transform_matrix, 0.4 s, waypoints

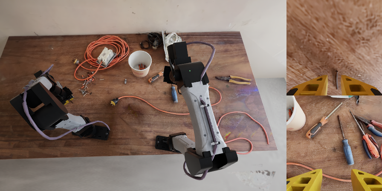R 276 -156 253, 45 -1 -89, 1 -100 1, 33. L 154 408 20, 2 2 -100, 79 -62 1, 14. Camera -46 -70 826, 35 5 -94, 16 -99 0
right matrix: 0.892 0.005 0.453 0.276 0.009 -1.000 -0.005 -0.156 0.453 0.009 -0.892 0.253; gripper: 0.033
left matrix: 0.618 0.786 0.020 0.154 0.786 -0.618 0.017 0.408 0.026 0.005 -1.000 0.020; gripper: 0.014

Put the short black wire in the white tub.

right matrix: 0.891 0.004 0.454 0.277 0.008 -1.000 -0.006 -0.156 0.454 0.009 -0.891 0.254; gripper: 0.034
left matrix: 0.625 0.781 -0.002 0.152 0.781 -0.625 -0.002 0.404 -0.003 0.000 -1.000 0.011
